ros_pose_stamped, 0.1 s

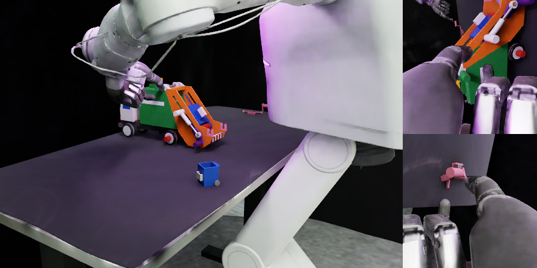R 381 -563 66, 57 65 -50, -17 69 70, 34, tips -41 -73 200, -37 -114 199, -18 -75 99, 1 -78 91, 19 -87 80. L 433 158 183, -39 -81 -44, 74 1 -68, 26, tips -43 78 196, -41 112 196, -17 75 101, 3 76 93, 21 82 84. Camera -227 922 338, 54 -80 -26, -83 -56 0
right_pose: {position: {x: 0.3814, y: -0.5635, z: 0.0662}, orientation: {x: 0.040, y: 0.866, z: 0.391, w: 0.308}}
right_gripper: {position: 0.0344}
right_thumb: {thumb_x: -0.0412, thumb_y: -0.0727, thumb_z: 0.2004}
right_index: {index_x: -0.0371, index_y: -0.1144, index_z: 0.1986}
right_middle: {middle_x: -0.0175, middle_y: -0.0748, middle_z: 0.0992}
right_ring: {ring_x: 0.0011, ring_y: -0.0785, ring_z: 0.0906}
right_little: {little_x: 0.0193, little_y: -0.0868, little_z: 0.0801}
left_pose: {position: {x: 0.4329, y: 0.1578, z: 0.1829}, orientation: {x: 0.468, y: 0.708, z: -0.524, w: 0.070}}
left_gripper: {position: 0.0257}
left_thumb: {thumb_x: -0.0432, thumb_y: 0.0784, thumb_z: 0.1963}
left_index: {index_x: -0.0412, index_y: 0.1117, index_z: 0.1964}
left_middle: {middle_x: -0.0166, middle_y: 0.0747, middle_z: 0.1007}
left_ring: {ring_x: 0.0028, ring_y: 0.0755, ring_z: 0.0927}
left_little: {little_x: 0.0206, little_y: 0.0825, little_z: 0.0841}

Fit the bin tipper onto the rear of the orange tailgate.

right_pose: {position: {x: 0.3841, y: -0.5620, z: 0.0641}, orientation: {x: 0.040, y: 0.867, z: 0.390, w: 0.308}}
right_gripper: {position: 0.0370}
right_thumb: {thumb_x: -0.0411, thumb_y: -0.0729, thumb_z: 0.2003}
right_index: {index_x: -0.0369, index_y: -0.1140, index_z: 0.1984}
left_gripper: {position: 0.0279}
left_thumb: {thumb_x: -0.0429, thumb_y: 0.0792, thumb_z: 0.1960}
left_index: {index_x: -0.0410, index_y: 0.1112, index_z: 0.1962}
